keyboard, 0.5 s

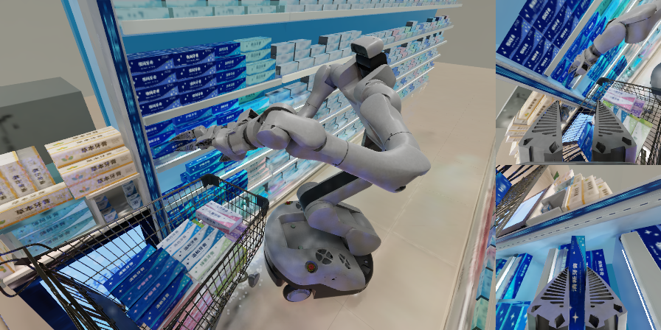R -333 542 958, -96 28 7, -26 -94 23, 37. L -124 411 682, -56 56 61, 74 66 8, 88. Base. Camera 1527, 0 56 83, 100 0 0

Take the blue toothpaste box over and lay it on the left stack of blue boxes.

R> a38 f2 w23 e3 l1 x13
